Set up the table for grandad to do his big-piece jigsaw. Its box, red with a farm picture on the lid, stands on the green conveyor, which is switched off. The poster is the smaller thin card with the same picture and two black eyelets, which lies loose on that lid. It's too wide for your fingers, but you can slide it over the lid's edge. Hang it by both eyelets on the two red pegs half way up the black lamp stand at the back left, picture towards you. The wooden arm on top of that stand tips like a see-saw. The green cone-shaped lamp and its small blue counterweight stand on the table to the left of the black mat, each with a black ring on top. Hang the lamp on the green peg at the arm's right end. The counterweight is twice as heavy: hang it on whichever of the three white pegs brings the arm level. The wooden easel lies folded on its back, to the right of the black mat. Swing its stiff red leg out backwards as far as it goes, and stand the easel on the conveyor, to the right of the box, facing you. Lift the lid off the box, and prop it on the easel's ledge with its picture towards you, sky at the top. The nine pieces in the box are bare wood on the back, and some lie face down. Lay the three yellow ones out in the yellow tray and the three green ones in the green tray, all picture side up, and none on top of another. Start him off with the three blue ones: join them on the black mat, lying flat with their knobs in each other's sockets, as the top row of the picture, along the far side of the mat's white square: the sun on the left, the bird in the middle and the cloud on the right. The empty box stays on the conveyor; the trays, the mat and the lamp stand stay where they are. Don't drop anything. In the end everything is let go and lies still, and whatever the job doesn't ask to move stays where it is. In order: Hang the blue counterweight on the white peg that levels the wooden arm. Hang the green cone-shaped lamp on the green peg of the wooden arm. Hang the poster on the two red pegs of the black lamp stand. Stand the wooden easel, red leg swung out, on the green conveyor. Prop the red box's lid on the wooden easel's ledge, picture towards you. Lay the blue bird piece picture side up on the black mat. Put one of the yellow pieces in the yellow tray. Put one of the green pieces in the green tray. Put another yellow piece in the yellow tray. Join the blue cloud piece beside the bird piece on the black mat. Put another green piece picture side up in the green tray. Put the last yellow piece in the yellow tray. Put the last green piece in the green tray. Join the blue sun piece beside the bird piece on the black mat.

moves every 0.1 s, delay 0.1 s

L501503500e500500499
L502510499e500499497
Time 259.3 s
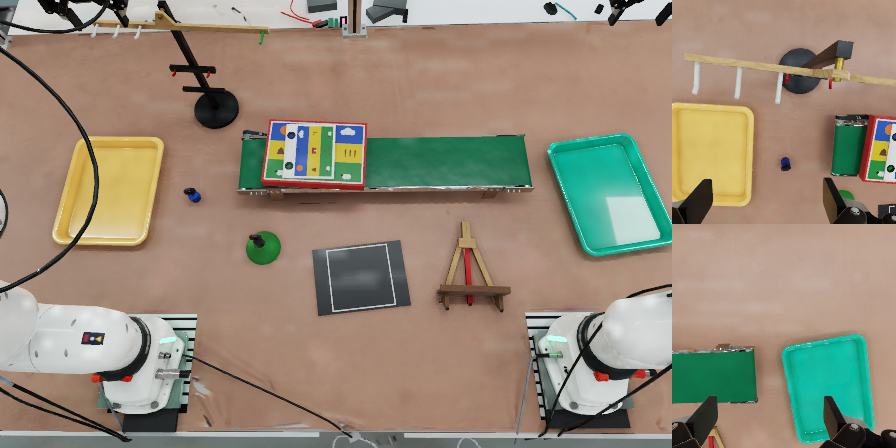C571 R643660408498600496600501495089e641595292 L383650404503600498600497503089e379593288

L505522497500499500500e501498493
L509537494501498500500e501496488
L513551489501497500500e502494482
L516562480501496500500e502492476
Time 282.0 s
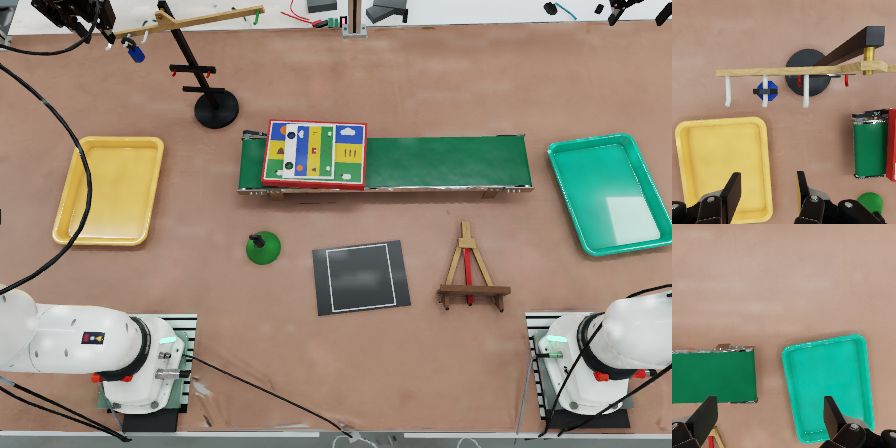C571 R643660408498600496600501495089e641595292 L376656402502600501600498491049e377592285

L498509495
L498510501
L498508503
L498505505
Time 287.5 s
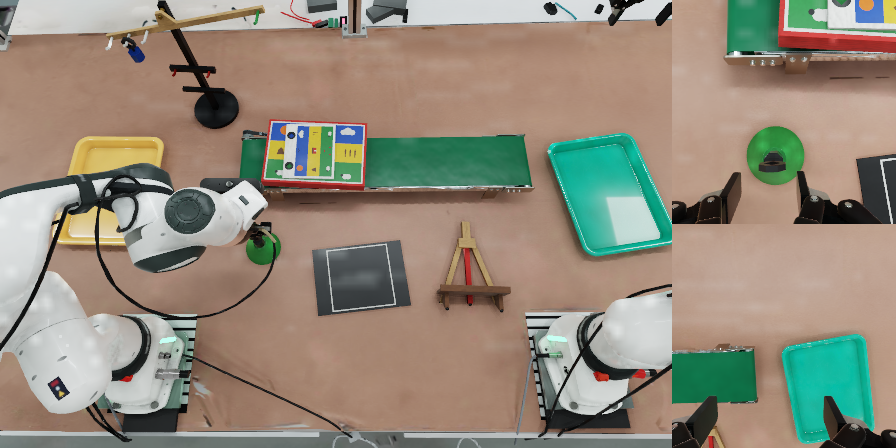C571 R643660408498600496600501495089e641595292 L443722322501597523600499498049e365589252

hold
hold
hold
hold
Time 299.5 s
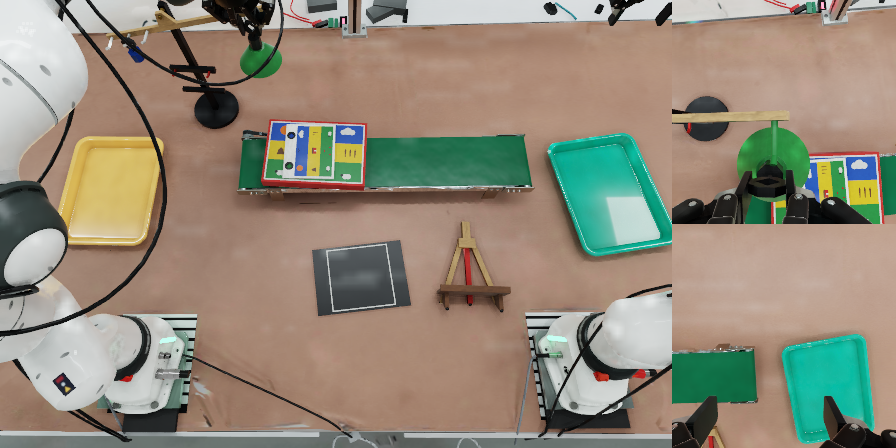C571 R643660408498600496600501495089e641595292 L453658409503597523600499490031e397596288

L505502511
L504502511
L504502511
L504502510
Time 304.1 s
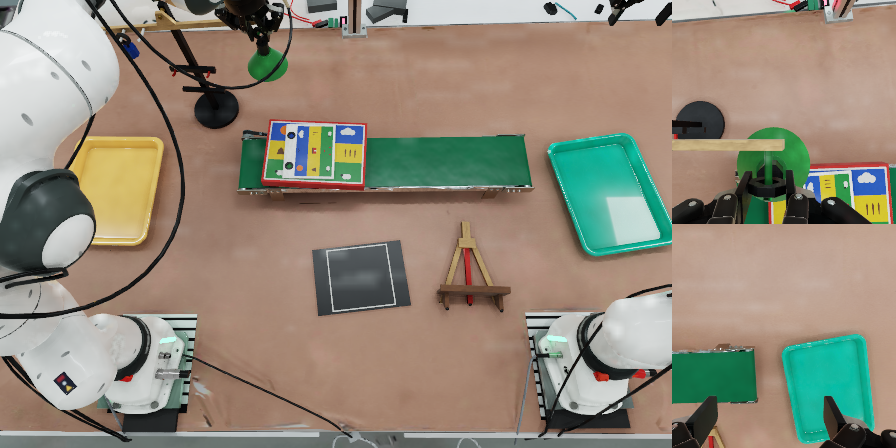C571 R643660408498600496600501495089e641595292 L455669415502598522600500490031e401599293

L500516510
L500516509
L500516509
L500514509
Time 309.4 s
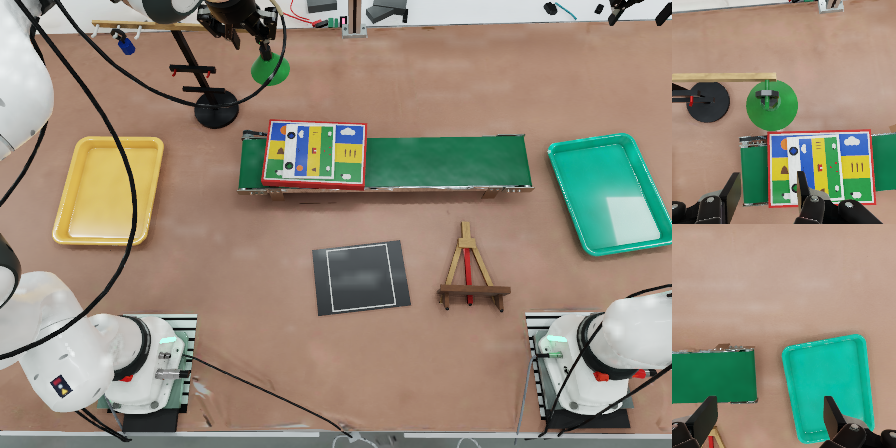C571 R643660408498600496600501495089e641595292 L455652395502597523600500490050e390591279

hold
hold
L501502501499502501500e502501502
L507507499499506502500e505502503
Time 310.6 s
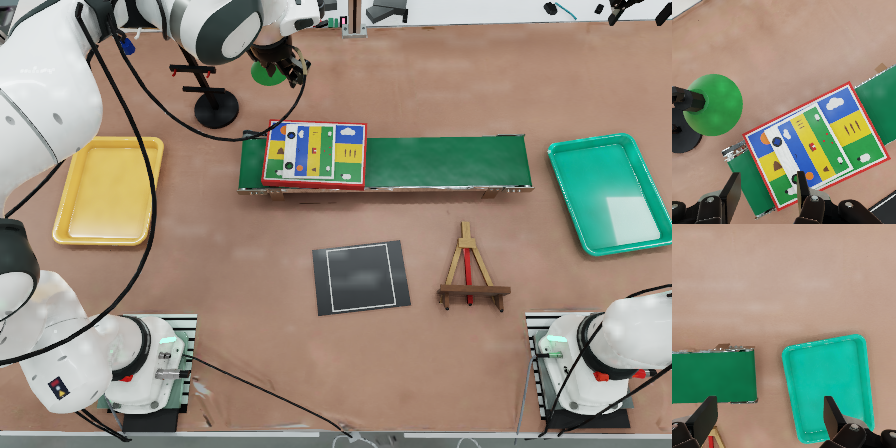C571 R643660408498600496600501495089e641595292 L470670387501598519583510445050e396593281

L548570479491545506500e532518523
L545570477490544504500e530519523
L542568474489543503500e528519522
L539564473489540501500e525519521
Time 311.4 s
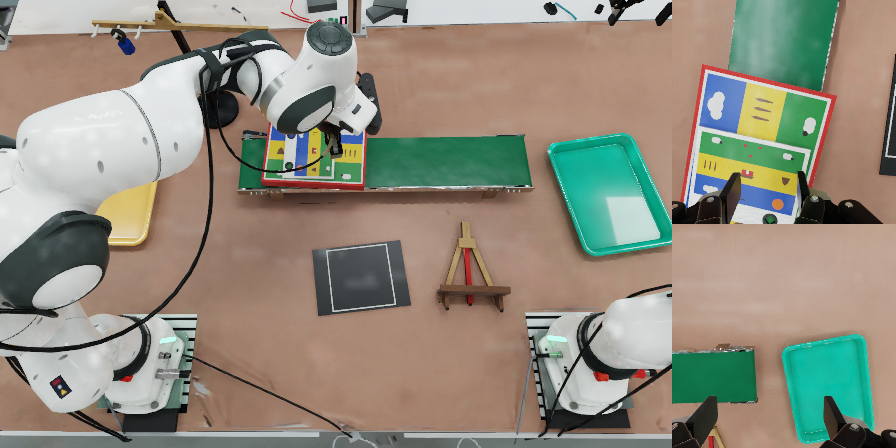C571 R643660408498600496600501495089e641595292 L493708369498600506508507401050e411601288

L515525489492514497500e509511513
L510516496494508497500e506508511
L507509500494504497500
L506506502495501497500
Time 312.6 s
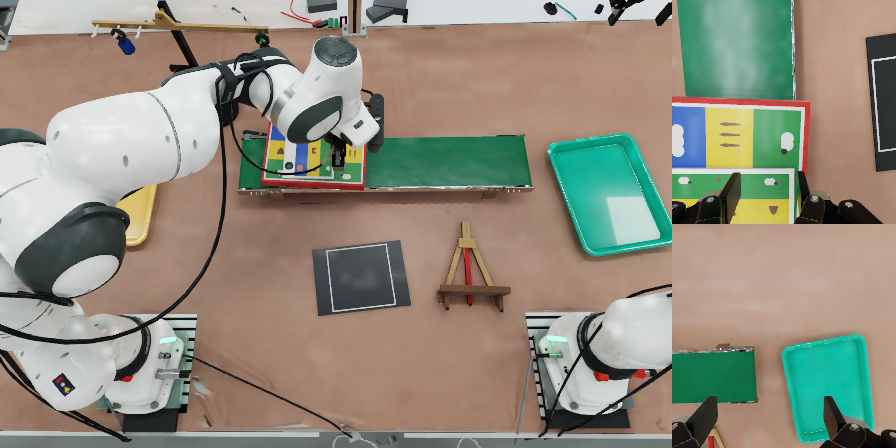C571 R643660408498600496600501495089e641595292 L497715367501600500497500400050e413604291

L501499499
L499498499
L498498499
L497499498
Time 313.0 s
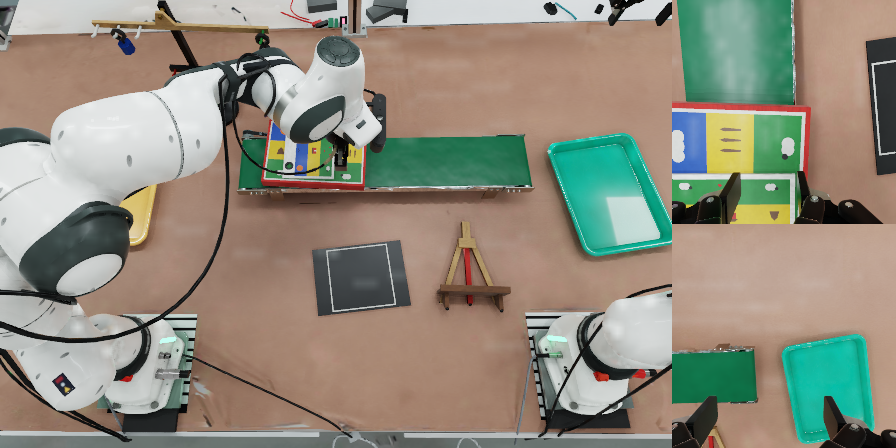C571 R643660408498600496600501495089e641595292 L498715366501600500496500400050e414604292

L497499498
L497499498
L497499498
L497499498
L498499499
L498499499
L498499499
L499499499
L499499499
L499499499
L499499499
L498514500500501500477
L497529500500501500477
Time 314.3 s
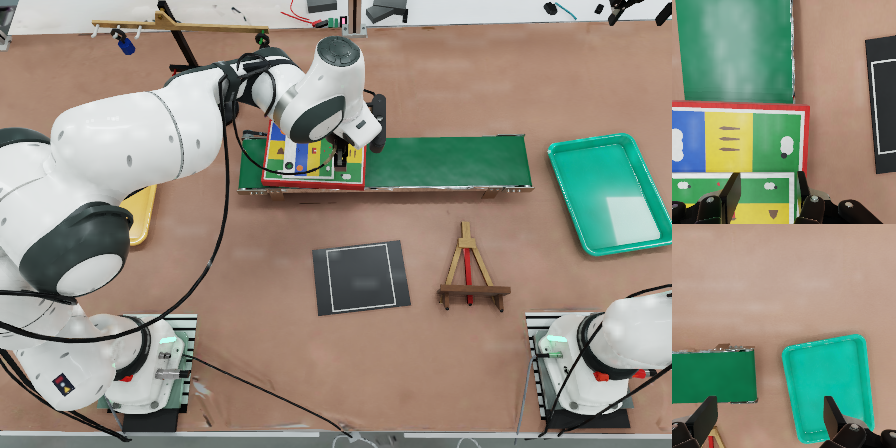C571 R643660408498600496600501495089e641595292 L497715366501600500496500400050e414605292

L497540501500502500477
L500540503501502499492
L503536505
L505529506
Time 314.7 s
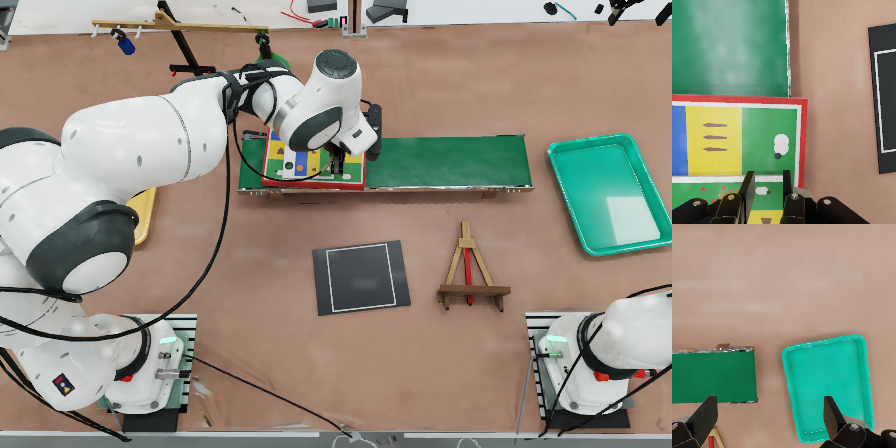C571 R643660408498600496600501495089e641595292 L495724365500600499496499400027e415606293

L506524506
L506517506
L506513506
L506509506
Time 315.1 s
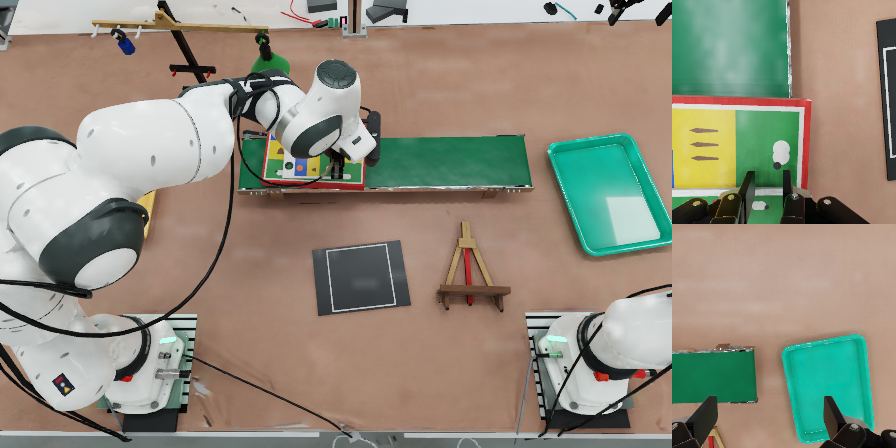C571 R643660408498600496600501495089e641595292 L495728365500600499496498400027e416607294

L506508506
L506507506
L506507506
L499507504501503499500
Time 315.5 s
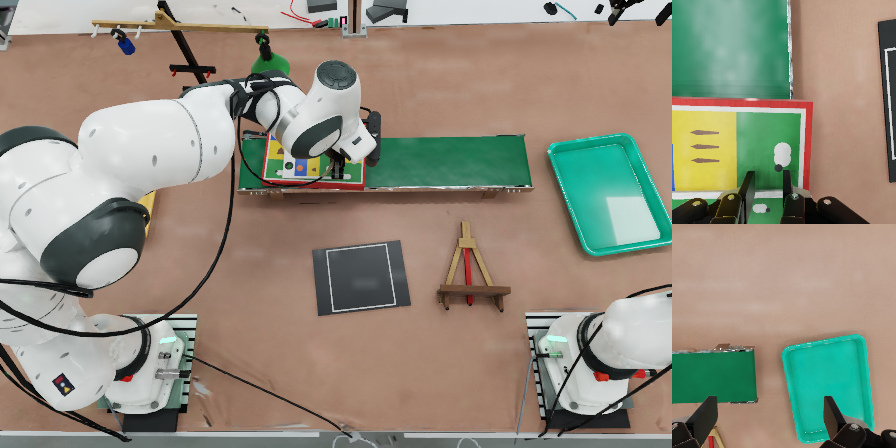C571 R643660408498600496600501495089e641595292 L496728366500600499495499400027e416607294

L492506502500504499500
L485504499500508500500
L481501497500510500500
L476501495500512500500
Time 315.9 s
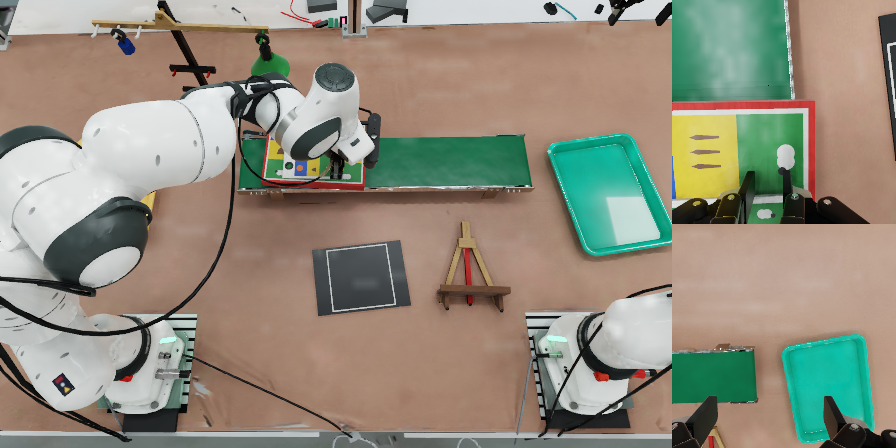C571 R643660408498600496600501495089e641595292 L495730366501600500488500401027e416607294

L471501493500513500500
L468501491499513501500
L467501489499513501500
L467501488499513501500
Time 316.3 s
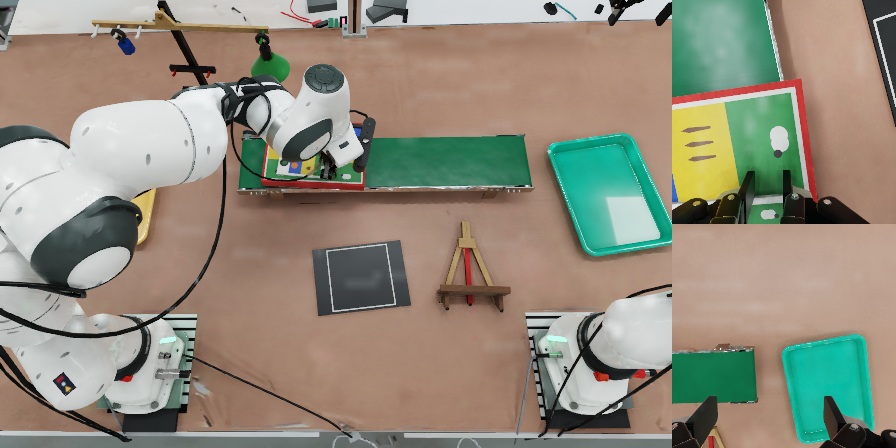C571 R643660408498600496600501495089e641595292 L491730366502600500477500403027e414605294

L468501489499514501500
L469501489500514501500
L469501491500514501500
L469501491500514501500
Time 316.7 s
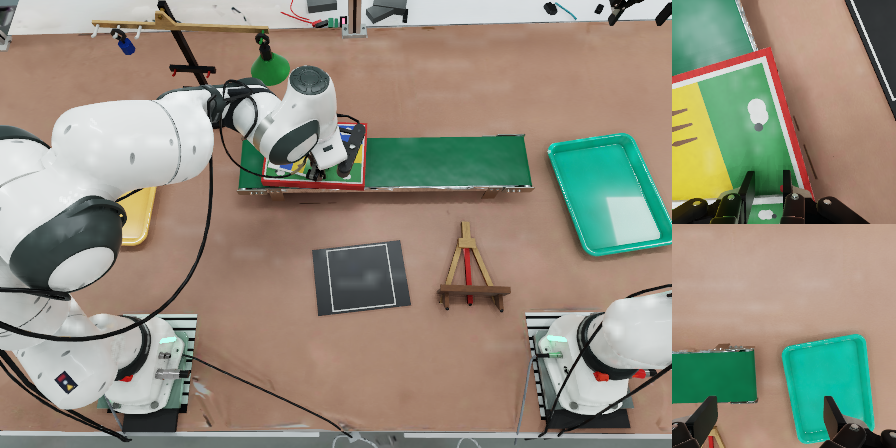C571 R643660408498600496600501495089e641595292 L485729365502600500464500407027e411603292

L468501492500514502500
L468501493500514502500
L500500500500500500500
L500500500500500500500
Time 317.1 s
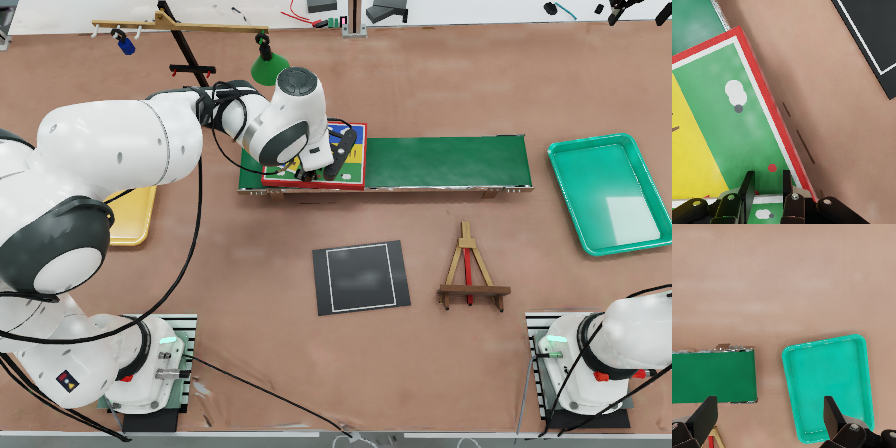C571 R643660408498600496600501495089e641595292 L480729365502600499453500412027e408601291

hold
hold
hold
L503488504501503500540
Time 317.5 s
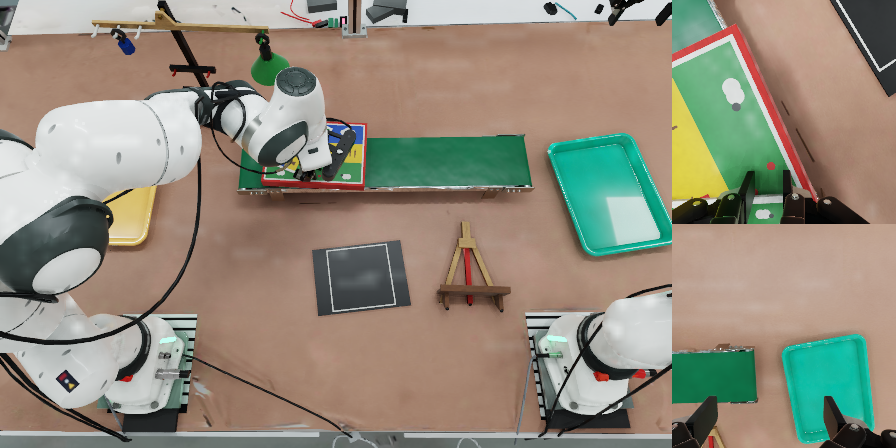C571 R643660408498600496600501495089e641595292 L480729365502600499453500412027e408601291

L504475508502507501540
L503476517504515502540
L499481522506522503528
L494487525507525505515
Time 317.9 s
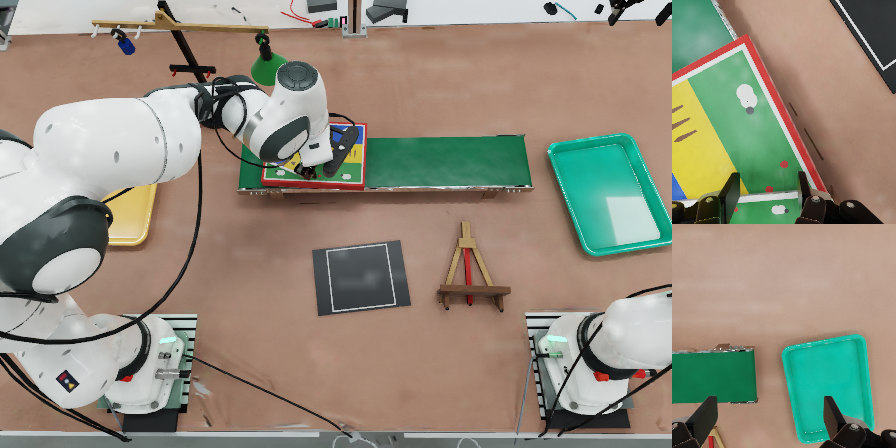C571 R643660408498600496600501495089e641595292 L483725368503600502445504417063e408601291

L490493528507527506500
L490496531507527506500
L492499534508527505500
L495501535508527505500
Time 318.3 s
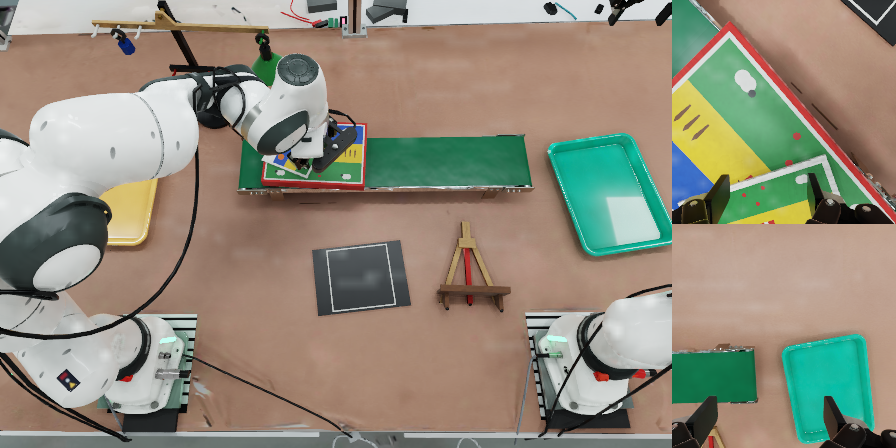C571 R643660408498600496600501495089e641595292 L481723375501600508425506434067e408602292

L496502535508528504500
L497502535508528505500
L497502535508528504500
L498501535508528504500
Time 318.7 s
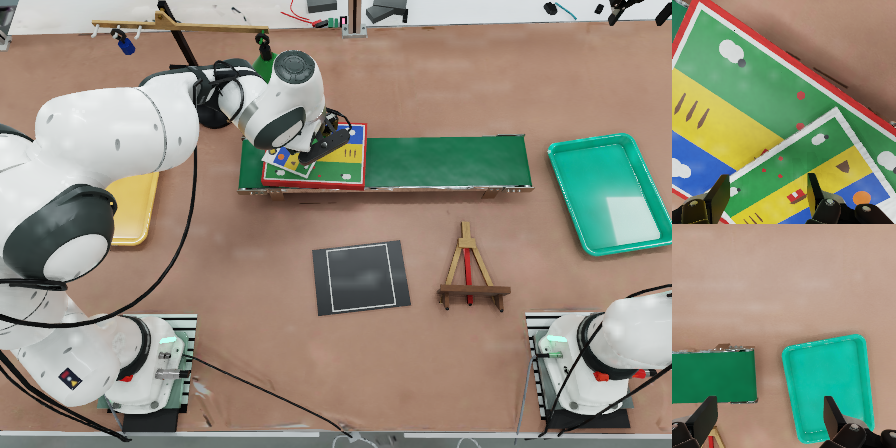C571 R643660408498600496600501495089e641595292 L480724382501599514412508454067e408603294

L498501535508528504500
L498501534509528505500
L499501533509528505500
L499501533508528504500
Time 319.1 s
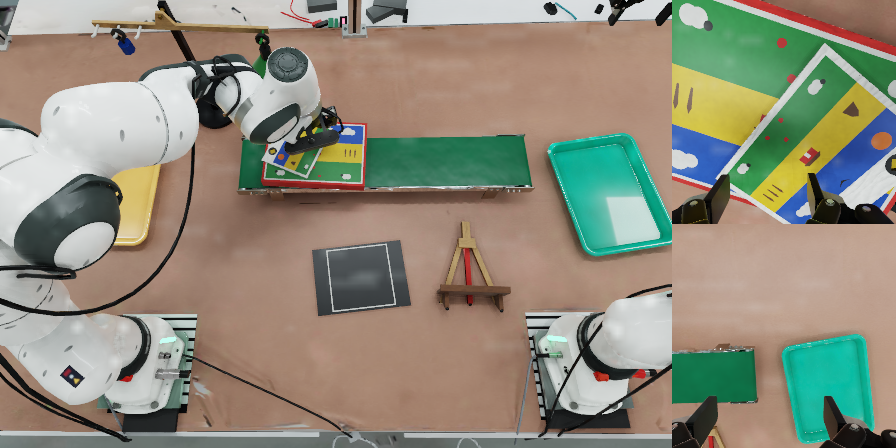C571 R643660408498600496600501495089e641595292 L479725392503598522402507483067e408605298

L500500532508528504500
L499500532507526504500
L499500529507524504500
L500500525506520503500
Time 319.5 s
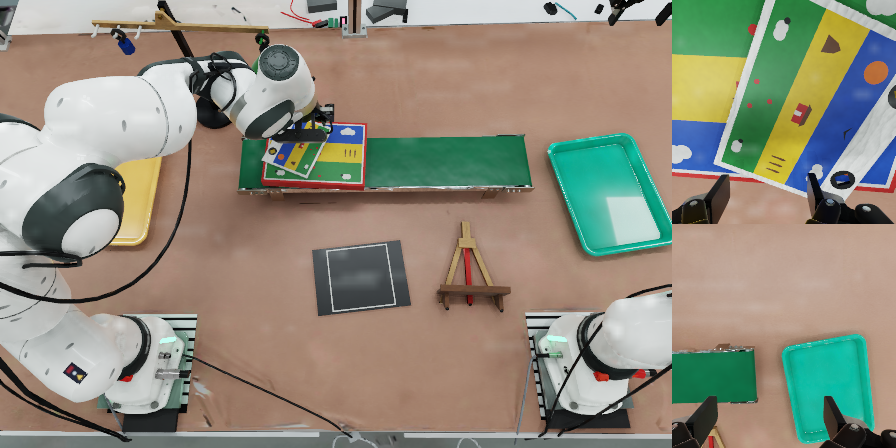C571 R643660408498600496600501495089e641595292 L478725400507596527401505509067e407606301

L501502520505516503500
L502504516504513502500
L502505514504511502500
L502506513503510502500
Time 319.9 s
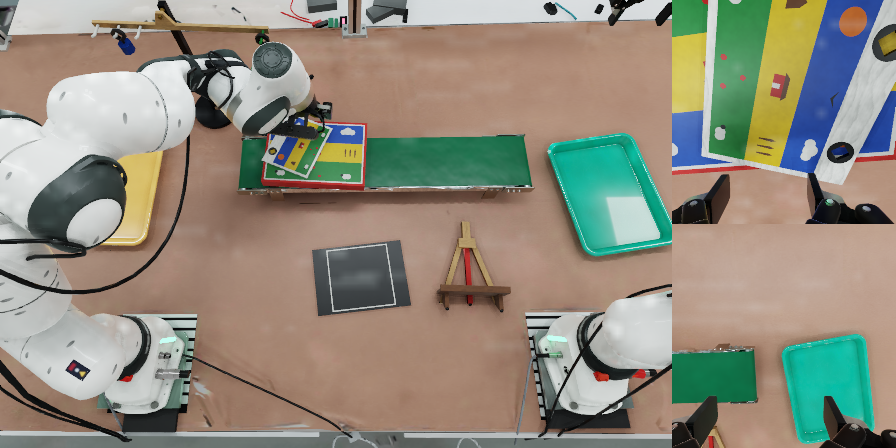C571 R643660408498600496600501495089e641595292 L478726404509595529402503522067e406608304

L501506513503510502500
L501505513503509502500
L502503511503507502500
L502501508502505501500
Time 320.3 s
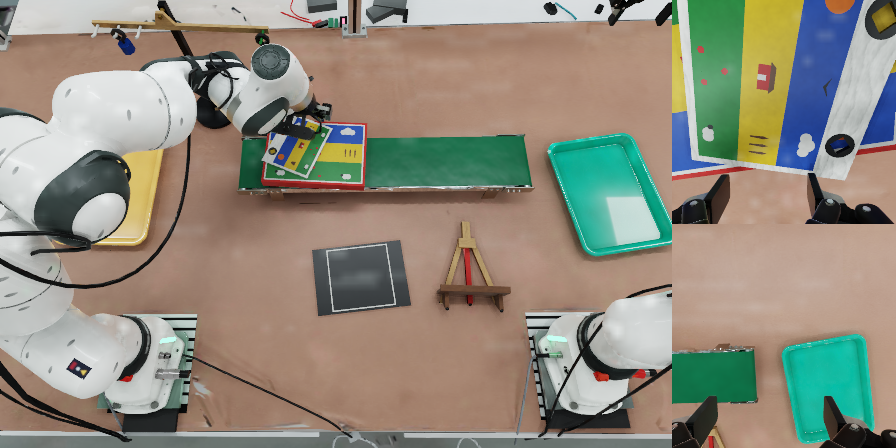C571 R643660408498600496600501495089e641595292 L478728406510595530404502528067e406609306

L502500506502504501500
L502498505502504501500
L501498505502503501500
L501498505501503501500
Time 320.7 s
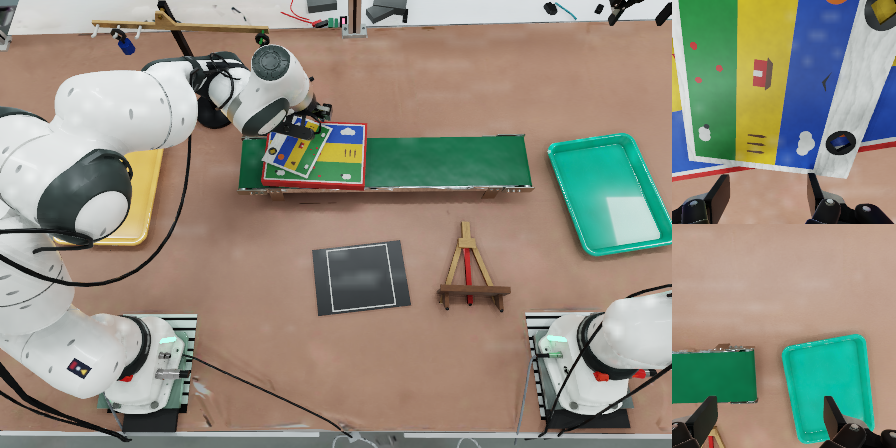C571 R643660408498600496600501495089e641595292 L478728406511595530404501529067e406610306

L500499504
L500500504
L500501502
hold
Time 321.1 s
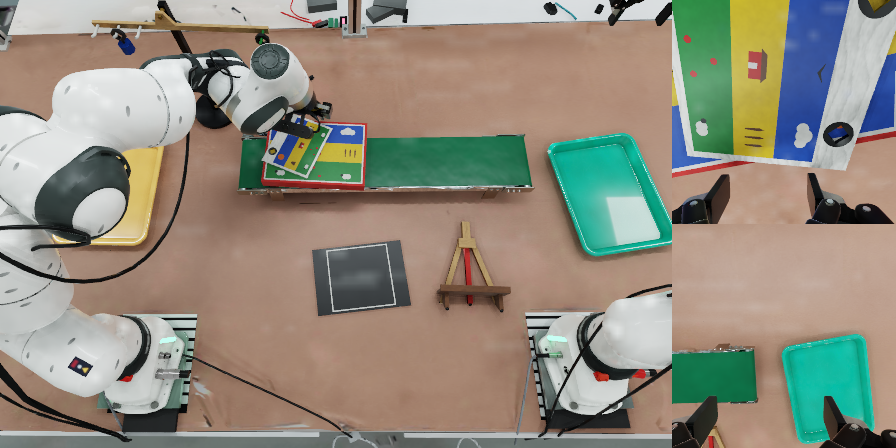C571 R643660408498600496600501495089e641595292 L478728408511594531405501531067e406610307

hold
hold
hold
L498499499
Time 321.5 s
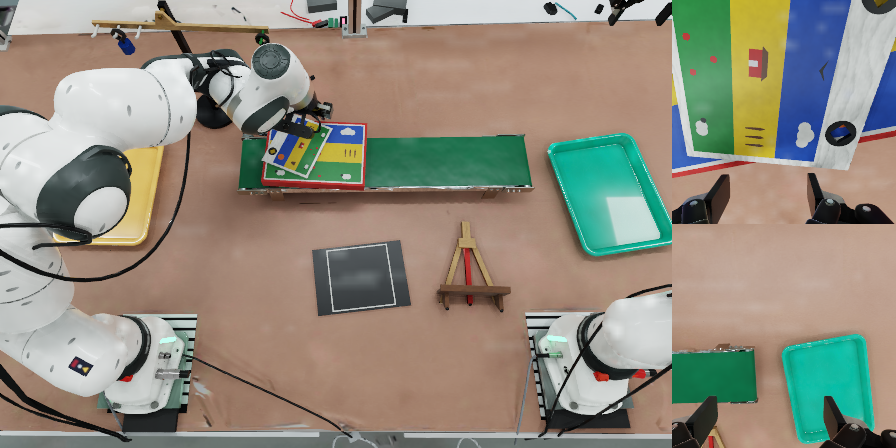C571 R643660408498600496600501495089e641595292 L479728408511594531405501532067e406610308

L498499499
L498499499
L498499499
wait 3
L501502499500503500500
L503504499500507500500
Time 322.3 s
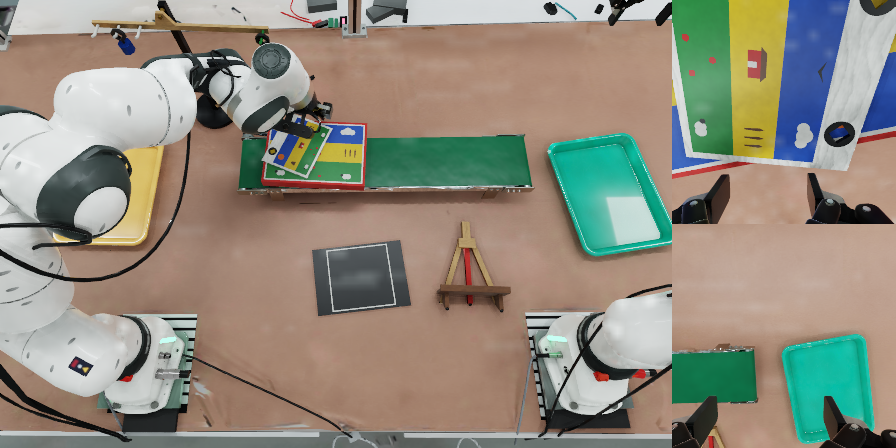C571 R643660408498600496600501495089e641595292 L479728408511595531405500532067e406610308

L503505499500507500500
L503505499500504499500
L502506500
L503506500e493503508
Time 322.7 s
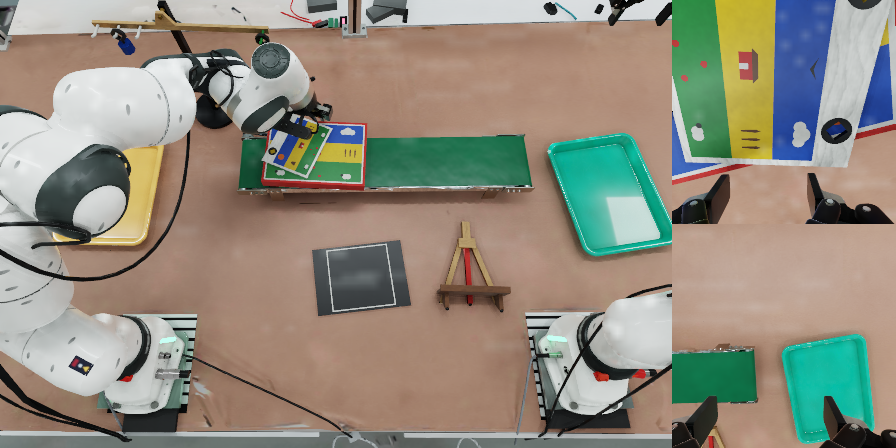C571 R643660408498600496600501495089e641595292 L479729407511595530407499537067e405610308

L503505500e492504509
L502505500
L501505501
L502505501
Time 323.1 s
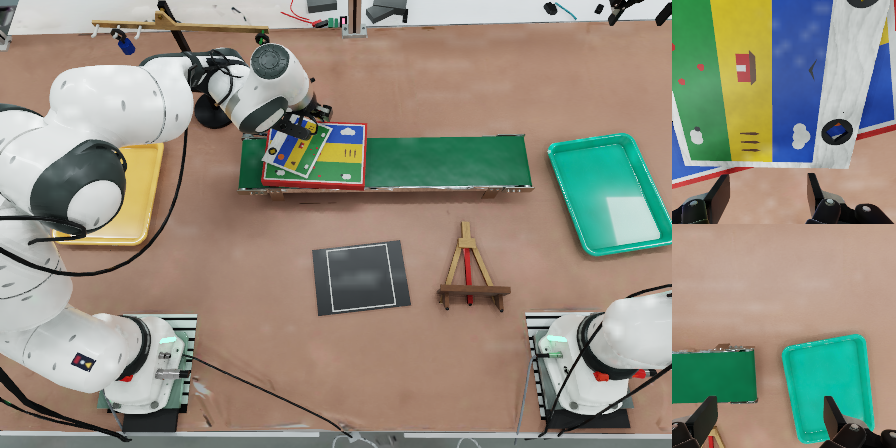C571 R643660408498600496600501495089e641595292 L479729408512595530408499538067e404611309

L504505500
L504504500
L504503501
L503502502e494503507
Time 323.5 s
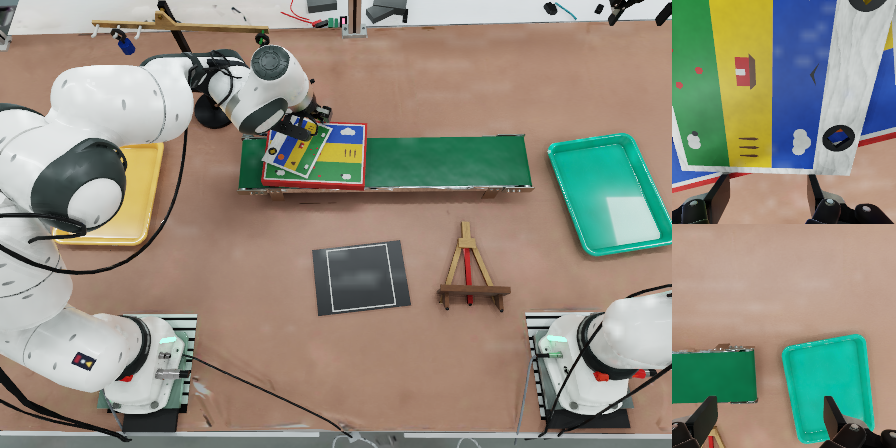C571 R643660408498600496600501495089e641595292 L479730407511595530407499538067e403611310

L503502502e494503507
L503503502
L502503502
L502502502
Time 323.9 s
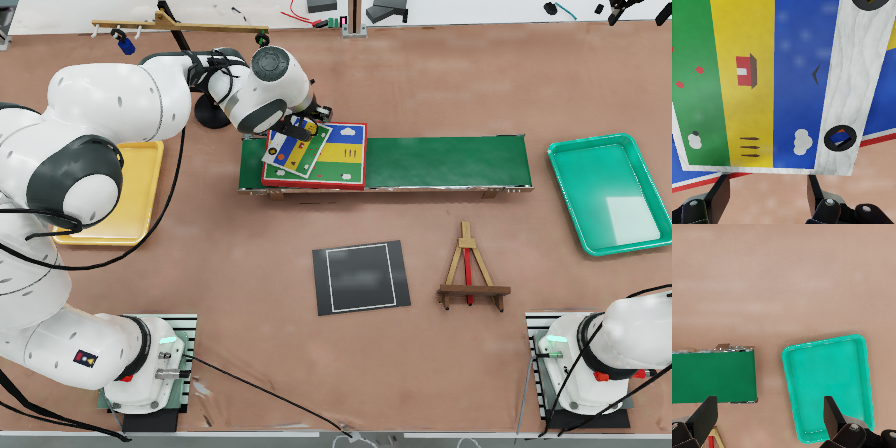C571 R643660408498600496600501495089e641595292 L479730407512595530407500537067e402611311

L503502501
L502502500
L502502500
L501502499
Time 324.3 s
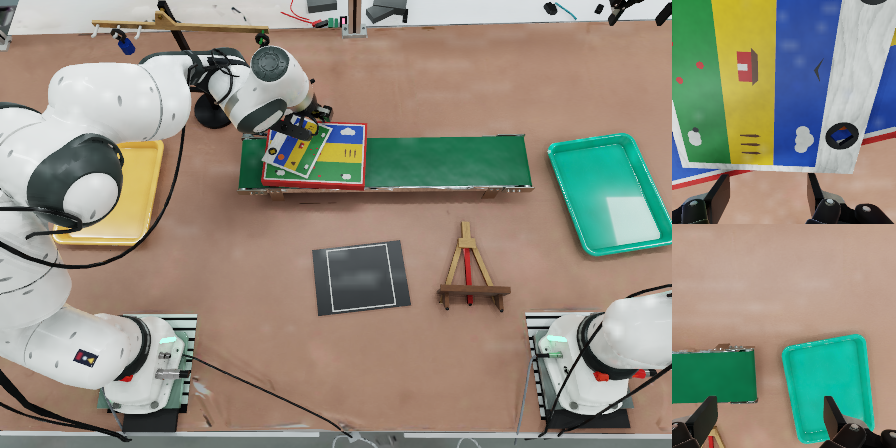C571 R643660408498600496600501495089e641595292 L479730408513594531407500537067e402612311

L500502499
L500500500
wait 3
L499498499500501501500
L498497499500502502500
L498497499
L498497499
L495497496500500502500
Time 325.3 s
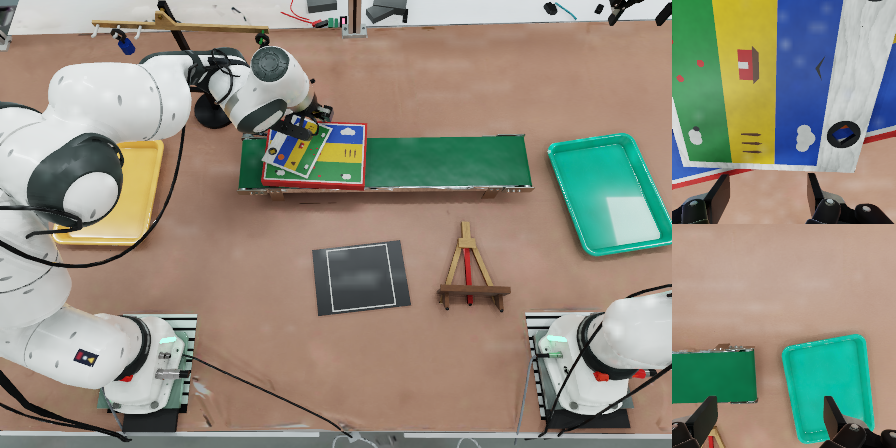C571 R643660408498600496600501495089e641595292 L480730408513594531407500537067e402612312

L492497493500498501500
L488497492500494501500
L484498490500491501500
L479497487500488502500
L475497485500487502500
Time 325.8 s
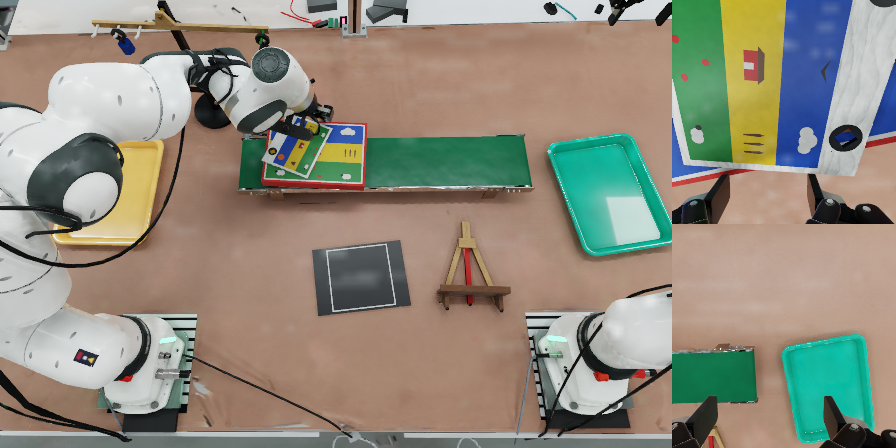C571 R643660408498600496600501495089e641595292 L479731408512594531405502532067e402612311

L472497483500485503500
L469497480500484503500
L468497478500484503500
L468497476499484503500
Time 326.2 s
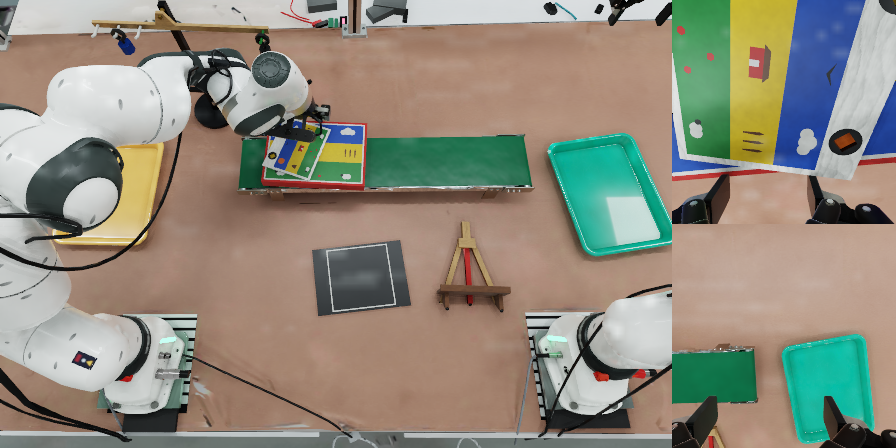C571 R643660408498600496600501495089e641595292 L476731406509594533402503518067e403610309

L467497475499484504500
L468497474499483504500
L469498471498482504500
L470498468498481504500
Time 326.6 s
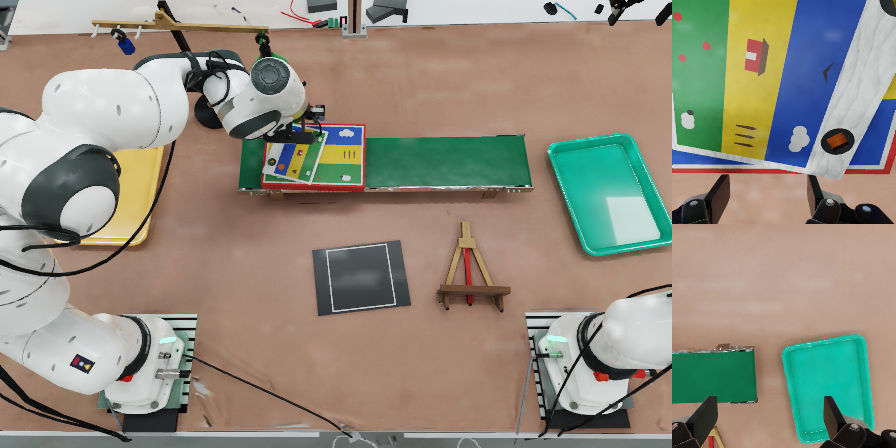C571 R643660408498600496600501495089e641595292 L472730404504594535400503504067e403608305

L470499466498480503500
L470500465498480503500
L471500466498481503500
L472500467498481503500
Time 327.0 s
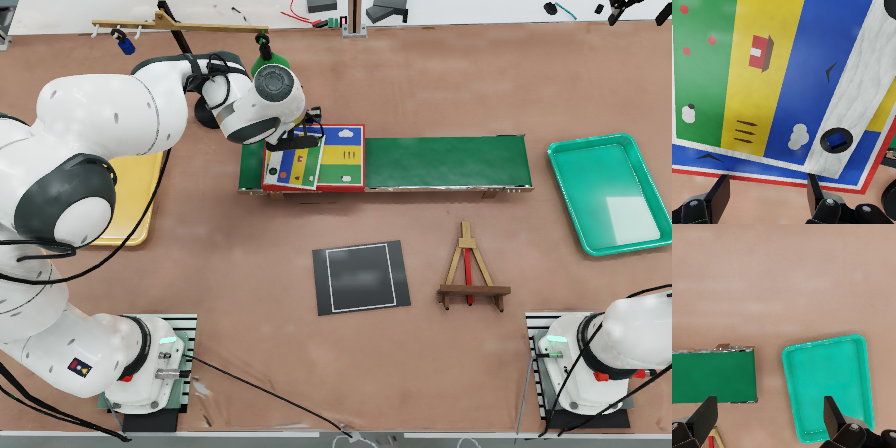C571 R643660408498600496600501495089e641595292 L468730400497594534401502486067e404605302

L474500468498482503500
L476500470498483502500
L478500471498485502500
L480500475498489502500
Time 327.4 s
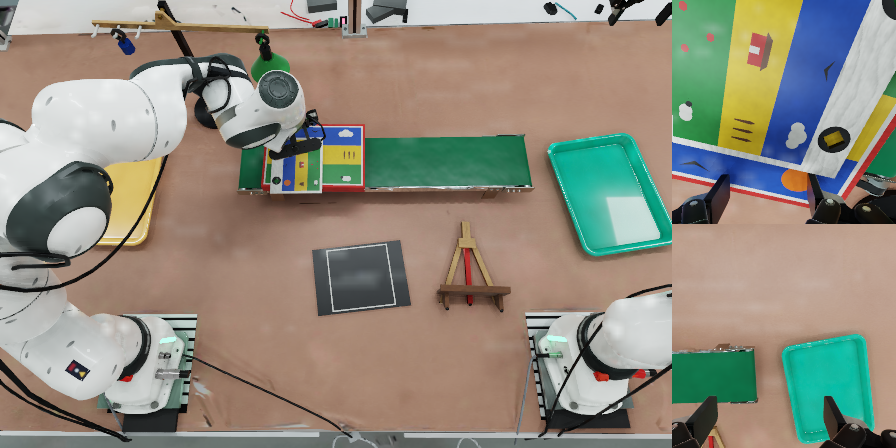C571 R643660408498600496600501495089e641595292 L465730396492594533404502472067e404604299

L481500476498490502500
L482500476498490502500
L482500474498489502500
L482500474498489502500
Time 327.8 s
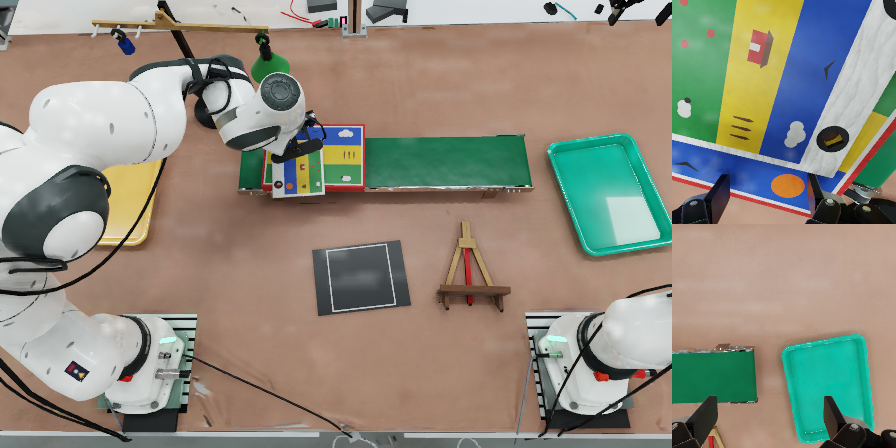C571 R643660408498600496600501495089e641595292 L463730394490594532407502464067e404603298

L484500476498492502500
L485500478498494502500
L486500480498495502500
L486500481498496502500
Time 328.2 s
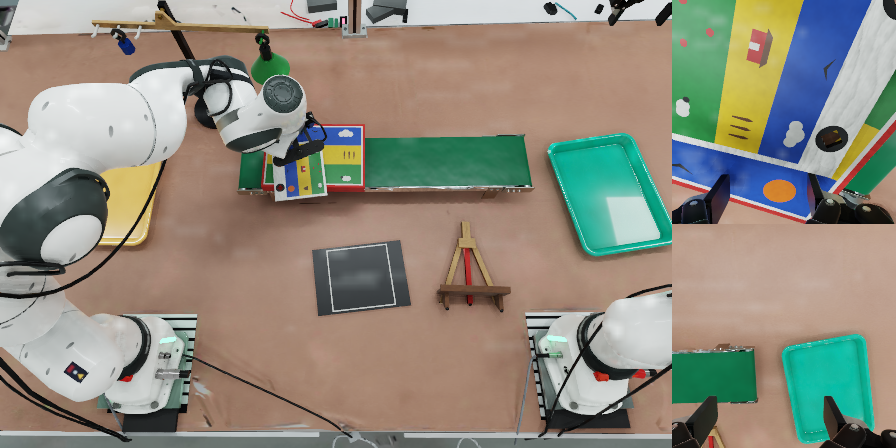C571 R643660408498600496600501495089e641595292 L462730392488594532408501461067e404603297

L487500482498496502500
L487500482498497502500
L487500482498497501500
L487499482498497501500
L493479490500499502470
L499458498501502502470
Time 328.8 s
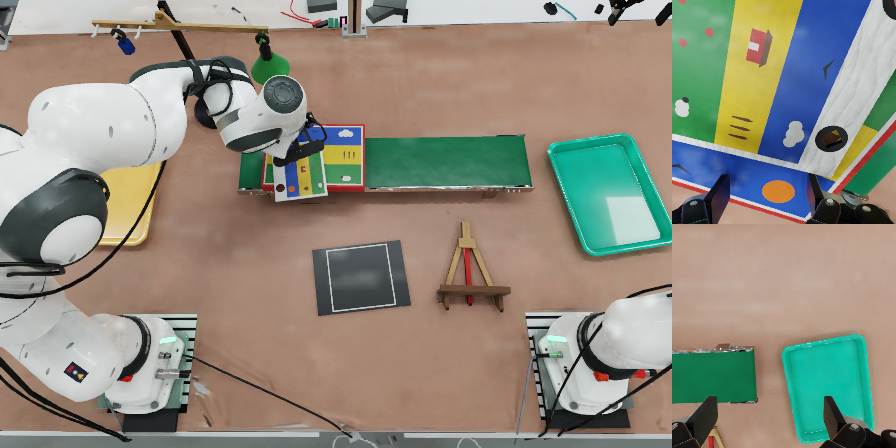C571 R643660408498600496600501495089e641595292 L462730392487594531408501460066e404602297

L501455491504508507470
L503457483507513511485
L501467472509517514500
L500476465510518516500
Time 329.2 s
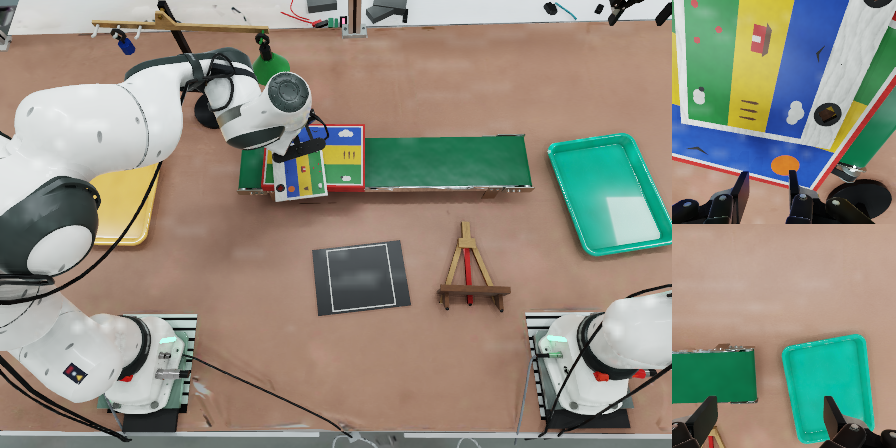C571 R643660408498600496600501495089e641595292 L464722392485592537405497469036e404600294

L496482461510517516500
L493483462511516516500
L492482463511516516500
L491480464511516515500
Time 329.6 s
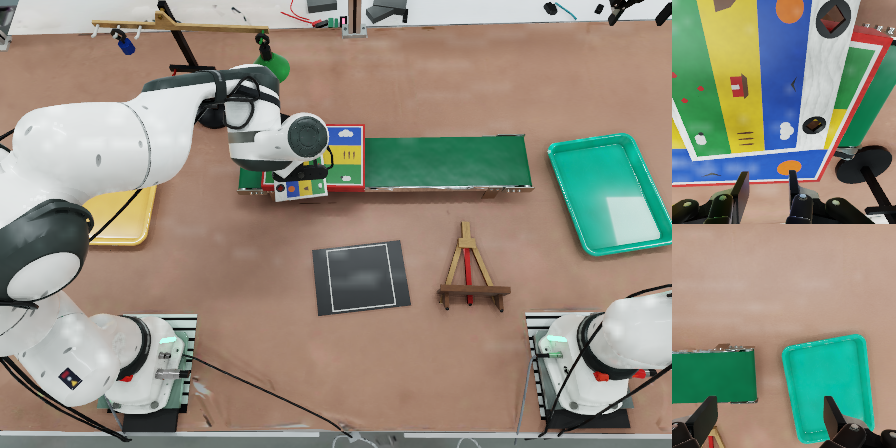C571 R643660408498600496600501495089e641595292 L468720382478583552402481490036e404598287

L491479464511517515500
L491479464511517515500
L490479464512517516500
L491479464512517516500
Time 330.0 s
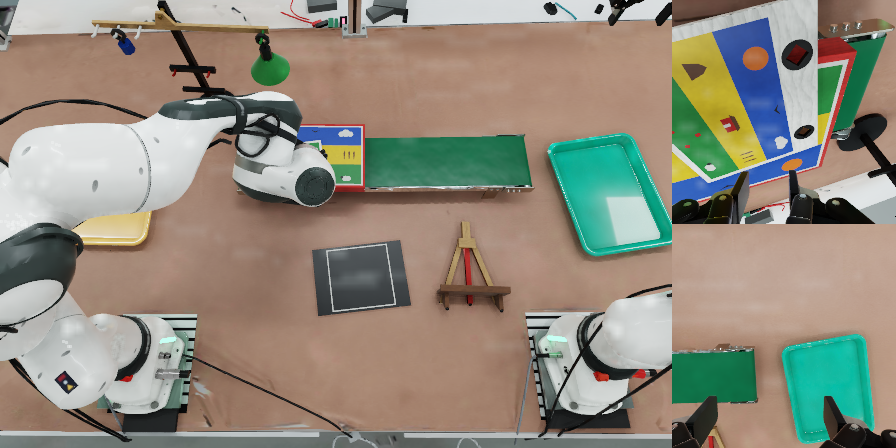C571 R643660408498600496600501495089e641595292 L469718374478573565406466506036e404596282

L491479465512517516500
L491479466512517515500
L491480467513516515500
L490480467513516515500
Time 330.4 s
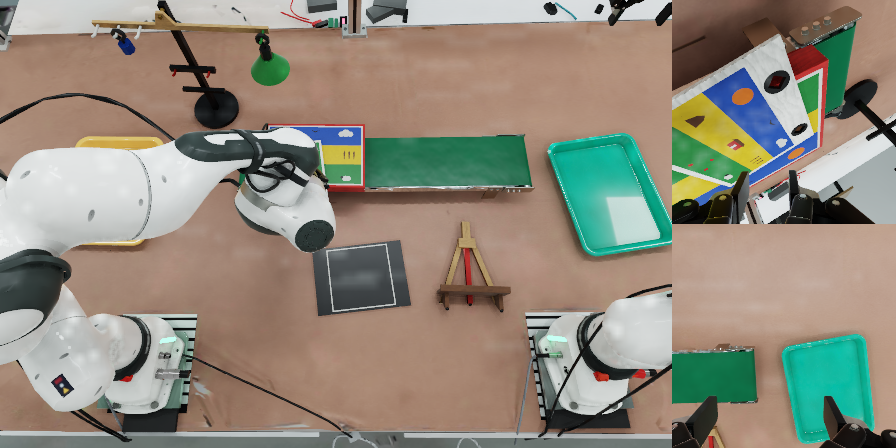C571 R643660408498600496600501495089e641595292 L471717365481562576416450519036e403595278

L490482467513516516500
L490483467513516517500
L489485468513515518500
L489486469514514519500
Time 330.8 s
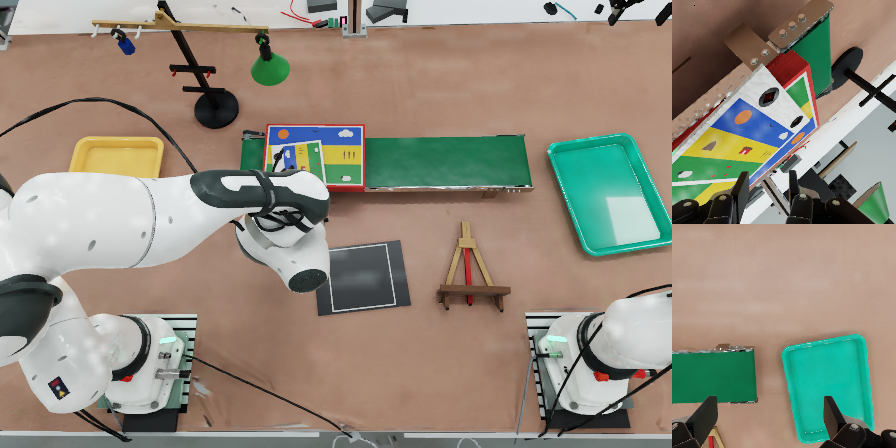C571 R643660408498600496600501495089e641595292 L471716356486550586429435526036e404594274

L489488470514513521500
L489491471514512522500
L490496473514511523500
L490501474514510524500
